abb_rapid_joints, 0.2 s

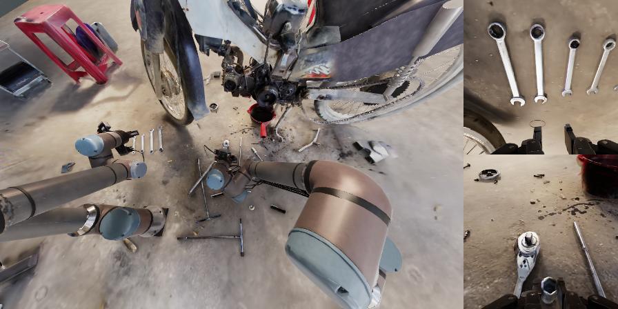R joints 147 -49 102 -169 -129 -127, 405 88 36, 71 -6 -71, -8 -100 1, 21. L joints 88 -91 147 -188 -75 -15, 465 661 155, 66 24 -71, -34 94 0, 29. Camera 72 -2 782, 41 8 -91, 8 -100 -6
T_ROB_R: MoveAbsJ [147.1,-48.7,102.1,-168.9,-129.2,-126.7], vmax, fine, tool0;
T_ROB_R: g_MoveTo 21.4;
T_ROB_L: MoveAbsJ [88.0,-91.2,147.2,-188.1,-74.6,-15.5], vmax, fine, tool0;
T_ROB_L: g_MoveTo 29.1;

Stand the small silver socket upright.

T_ROB_R: MoveAbsJ [147.7,-50.1,102.3,-167.0,-129.2,-125.9], vmax, fine, tool0;
T_ROB_R: g_MoveTo 39.8;
T_ROB_L: g_MoveTo 29.5;
